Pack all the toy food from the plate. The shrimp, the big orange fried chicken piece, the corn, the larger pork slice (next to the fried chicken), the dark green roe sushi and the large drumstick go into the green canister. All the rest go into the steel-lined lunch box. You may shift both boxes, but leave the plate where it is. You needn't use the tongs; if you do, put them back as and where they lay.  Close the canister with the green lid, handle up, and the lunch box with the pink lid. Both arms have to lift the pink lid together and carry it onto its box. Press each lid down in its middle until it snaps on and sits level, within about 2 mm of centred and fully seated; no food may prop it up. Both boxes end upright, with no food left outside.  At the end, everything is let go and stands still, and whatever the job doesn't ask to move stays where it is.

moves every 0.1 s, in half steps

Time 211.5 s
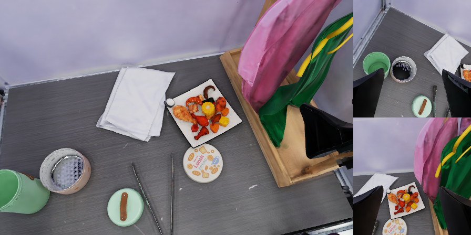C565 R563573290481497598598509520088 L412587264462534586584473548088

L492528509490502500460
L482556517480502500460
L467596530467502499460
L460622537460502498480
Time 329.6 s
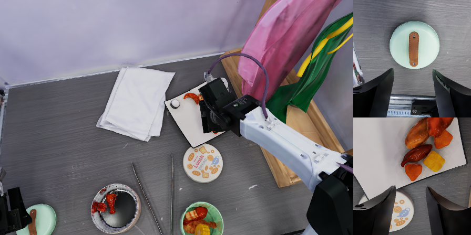C565 R537673325501588547599492513047 L396669252492596528597500526057

R505498524508508502500
R509500518504506501500
R509500514
R507500514
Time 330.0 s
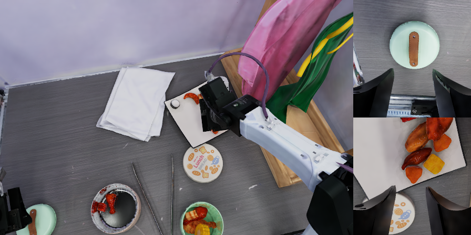C565 R537672326501588548599493511047 L396669252492596528597500526057

R506500511
R504502509
R501502506
R497500504
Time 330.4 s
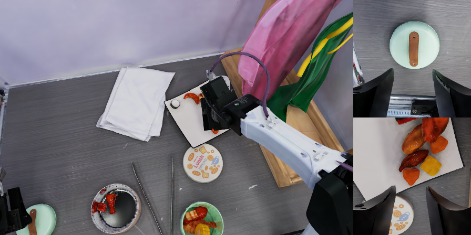C565 R538673327502587548599492510047 L396669252492596528597500526057

R497498504
R497496504
R498496502
hold
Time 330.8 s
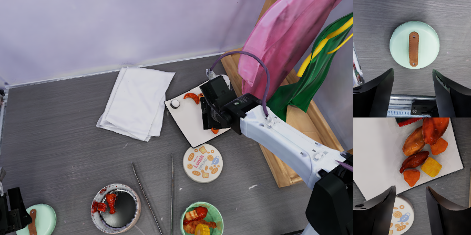C565 R537672328502587549599493510047 L396669252492596528597500526057

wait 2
R502526498
R504552499
R506576499
R512596492
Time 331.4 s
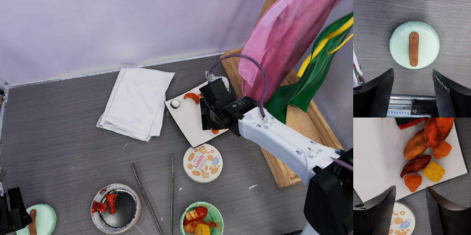C565 R537678328501587550599493509047 L396669252492596528597500526057

R510574492
R505542495
R500514498
R501508494
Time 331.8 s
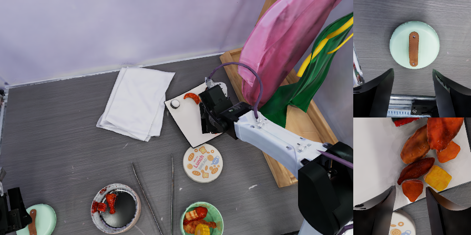C565 R538684329502587549599493509047 L396669252492596528597500526057

R504510491
R507510487
R504504491
R501500494
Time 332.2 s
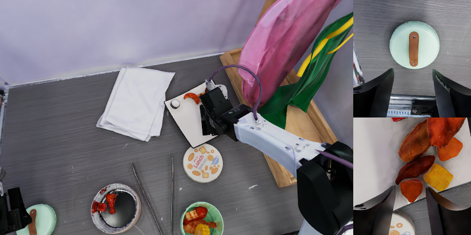C565 R538686328502587549599492509047 L396669252492596528597500526057

R500496498
R500496498
R500496498500498500460
R500496498500498500460
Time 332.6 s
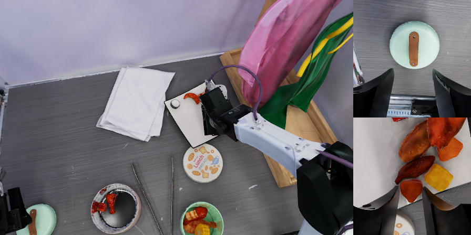C565 R538686328502587549599492510034 L396669252492596528597500526057

R500494498500498500465
R498496498500498500469
R498496498500500500470
R498496498500500500470
R499446496502502502490
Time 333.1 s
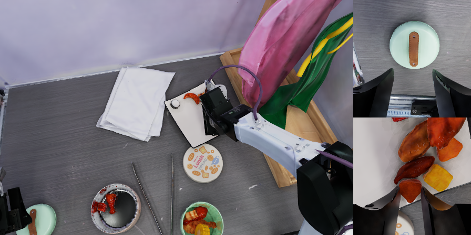C565 R539686328502587549599492510031 L396669252492596528597500526057

R497396495502504502490
R463386474507504504490
R424392462514506509490
R387434436516504510490
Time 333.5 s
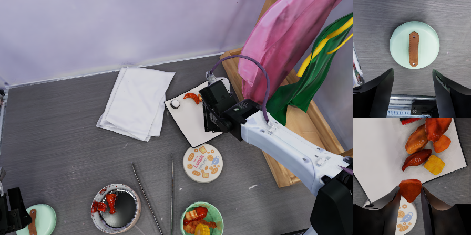C565 R534671324500585553599495510031 L396669252492596528597500526057

R360468416515500507490
R357484411513500505490
R367482413516504503490
R372480416518506504490
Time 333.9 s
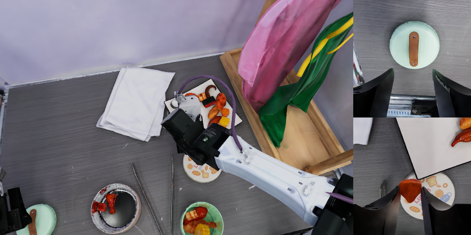C565 R511668308492582556598497517031 L396669252492596528597500526057

R372478418518506504490
R372488418518506502490
R375498415516504499490
R379502414515504497490
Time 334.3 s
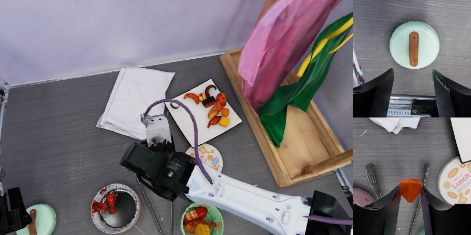C565 R490664292486578561597500522031 L396669252492596528597500526057

R381500414517504497490
R379498414517504497490
R381498412519502498490
R393508423517500497490
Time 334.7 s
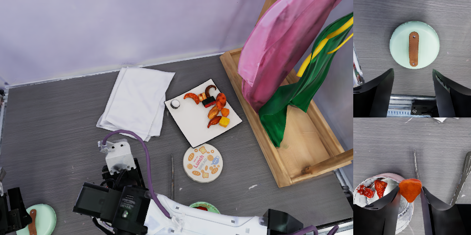C565 R468662277480574565596502527031 L396669252492596528597500526057

R406518432515498497490
R448520463511502494490
R480520488510506492490
R505516503508508491490
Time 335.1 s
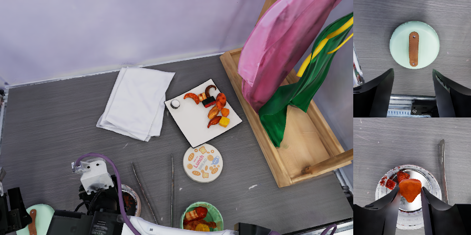C565 R458663269477572565595502531031 L396669252492596528597500526057

R506510509507508493490
R500510508509506496490
R498510508509506496490
R498510508507506497490
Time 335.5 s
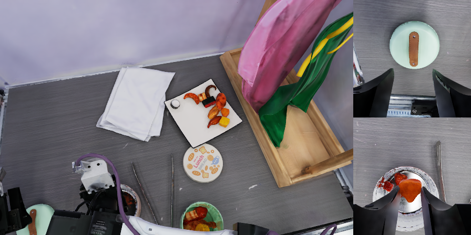C565 R459663270480571568596500528031 L396669252492596528597500526057

R500510502505504497490
R500506498
hold
R497496495
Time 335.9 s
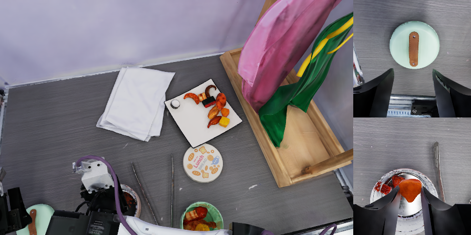C565 R459664271482570569596498526031 L396669252492596528597500526057

R497498495
R499500496
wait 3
R500524500
R500548502
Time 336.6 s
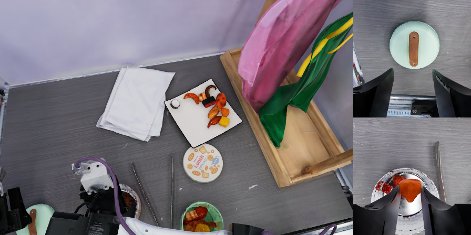C565 R459664271482570569596498527031 L396669252492596528597500526057

R500570502
R499578504
R491572506
R488572510500498508490
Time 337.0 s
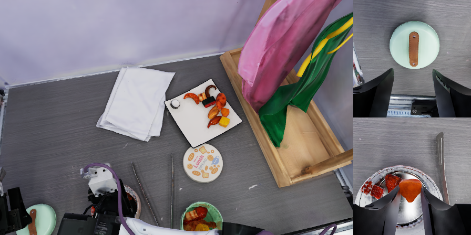C565 R460675270484571569596496527031 L396669252492596528597500526057

R488552508499498506490
R490536508
R492518509
R496514507
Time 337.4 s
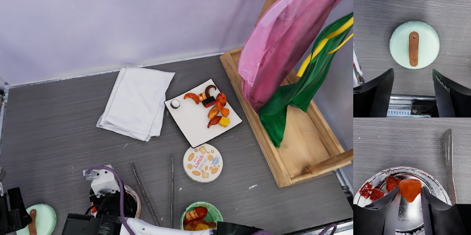C565 R459680271482570569596498527031 L396669252492596528597500526057

R499514506
R501514506
R503514505498500500514
R505514503498500498511
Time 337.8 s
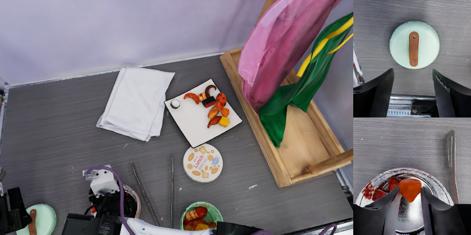C565 R458681271481569569596499527037 L396669252492596528597500526057

R504512499498498498510
R502508498
R500504500
hold
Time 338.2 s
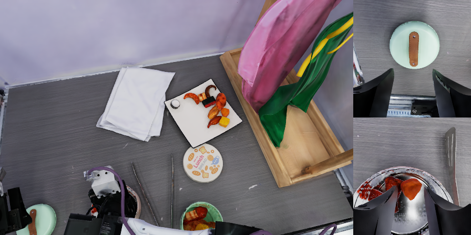C565 R459682271481570569596498528042 L396669252492596528597500526057

R504456499
R513412499498500498500
R515388499497500495500
R515368499499502496500
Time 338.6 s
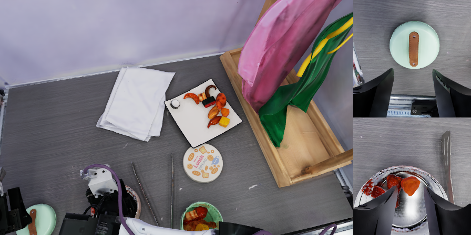C565 R458675270482571568596497528042 L396669252492596528597500526057

R505356503502500502500
R503358505503500507500
R519386526510496510511
R539418547518494514511
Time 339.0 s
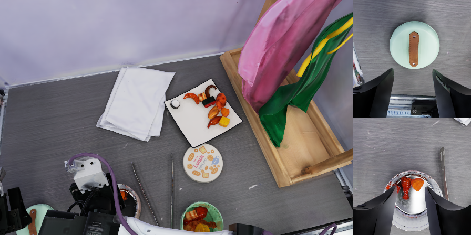C565 R457659271477569569595501530048 L396669252492596528597500526057

R591452572524494505509
R610436592529494510500
R610412602535492517500
R605404603538492522500
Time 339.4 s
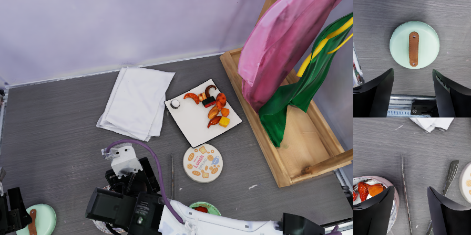C565 R476662281480567572594492533052 L396669252492596528597500526057

R604416601539490520500
R602432599540490516500
R602446599540490514500
R599454596540486514500
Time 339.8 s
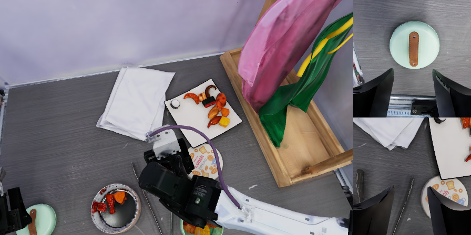C565 R498659296478556580594489533052 L396669252492596528597500526057

R595460593540484514500
R591462592541482517500
R587474592540480514500
R585486591540480512500
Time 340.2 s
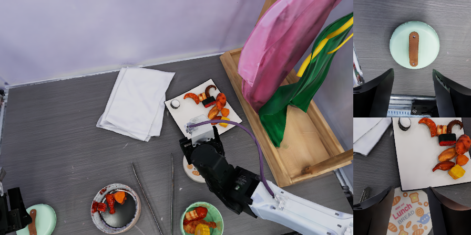C565 R523665311477546586593483534052 L396669252492596528597500526057

R586490589541480510500
R588488588543480511500
R588500577533488509500
R587518565522494504500
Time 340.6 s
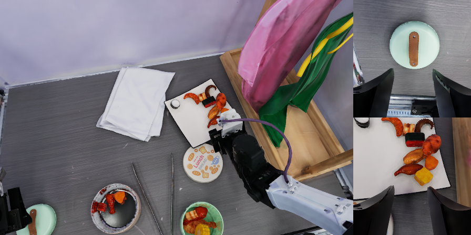C565 R544673322477538590592479532052 L396669252492596528597500526057

R544504542516494503500
R505484524515490505500
R479464514517488508500
R475464511514490509500
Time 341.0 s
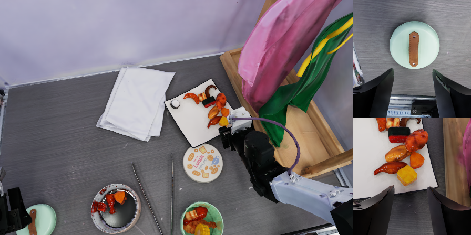C565 R550676326478537590592478532052 L396669252492596528597500526057

R480470506511492508500
R483474505509494506500
R487478505509496506500
R491482504507498506500
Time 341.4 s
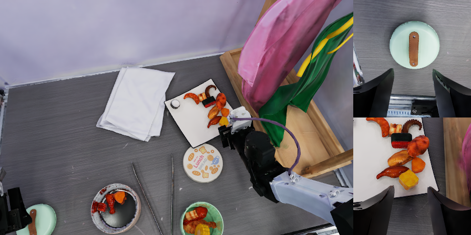C565 R548673327475533591592479533052 L396669252492596528597500526057

R491486502505498503500
R496492499
R496496497
hold
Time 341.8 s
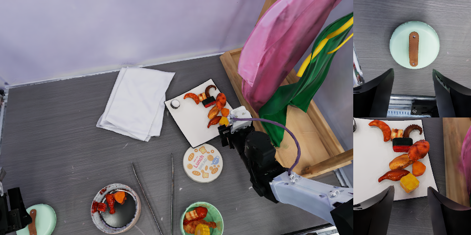C565 R548672327474532591592479533052 L396669252492596528597500526057

hold
hold
hold
hold
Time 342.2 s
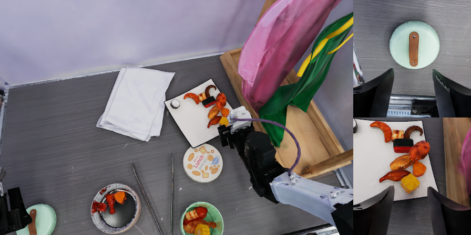C565 R547672327474531591592479533052 L396669252492596528597500526057

hold
R500504498
R500504498
R494510521504490501500
R485514544509480504500
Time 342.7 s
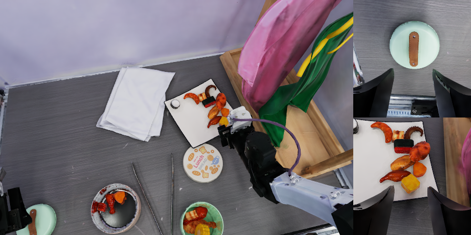C565 R546672327472531591591479535052 L396669252492596528597500526057

R487532552507482504500
R493544556504488501500
R492524549505494503500
R491506545507498504500
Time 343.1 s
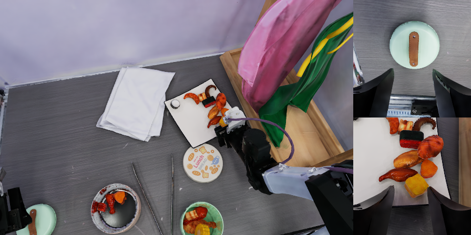C565 R545681330466534588588480542052 L396669252492596528597500526057

R499498533507500504500
R505502524504502501500
R506502520
R508502520
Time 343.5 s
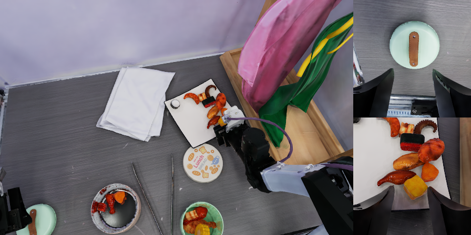C565 R544681331465533588588479543052 L396669252492596528597500526057

R508502520
R507502518
R508502520
R508502520
R507500518502502500460
R501494515504502503460
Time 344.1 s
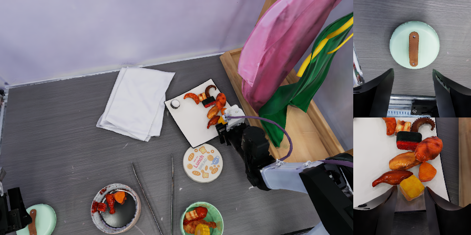C565 R546682333466533588589479542038 L396669252492596528597500526057

R498492508504500503460
R497496504502500500467
R500498502500500500467
R500498502500500500467
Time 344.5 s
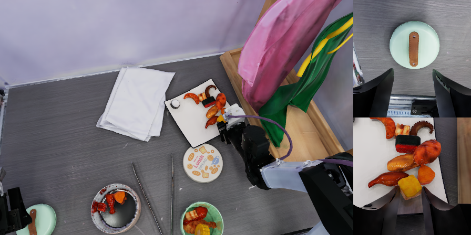C565 R545682334466532589589479541034 L396669252492596528597500526057

R505474476494502499490
R512450451489504496490
R477432434480496488490
R444428423473488482490
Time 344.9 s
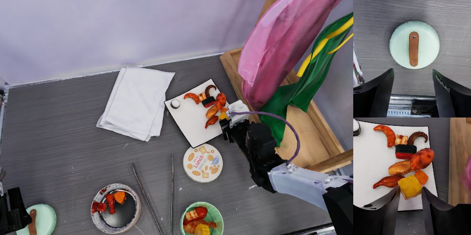C565 R546673332466531589589479541034 L396669252492596528597500526057

R396470421460478475490
R374502427451474469490
R373518421450474467490
R377520413452474466490
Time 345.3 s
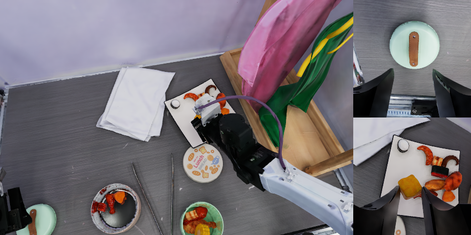C565 R520659324453543577577478560034 L396669252492596528597500526057

R385532395452474466490
R391536384454474466490
R398540371456476464490
R403540368456476464490
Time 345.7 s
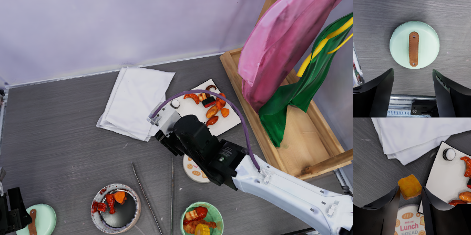C565 R496658310445560559562482577034 L396669252492596528597500526057

R407538364459474463490
R412536363459474463490
R424534354461474463490
R433532341459472463490
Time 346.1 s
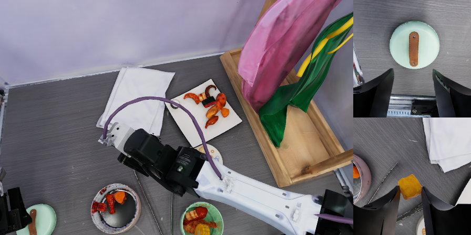C565 R476658292444572541546487588033 L396669252492596528597500526057

R448530328461470463490
R459526322460470465490
R470528337468472469490
R475530354473476472490
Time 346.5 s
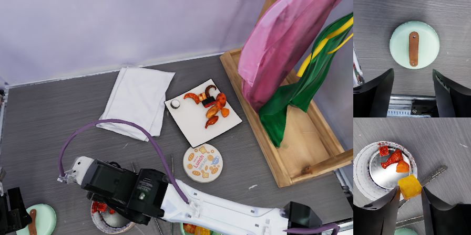C565 R463659270445581520529496596033 L396669252492596528597500526057

R497528403481486476490
R516524442486494479490
R530520472491500482490
R530512482493502486490
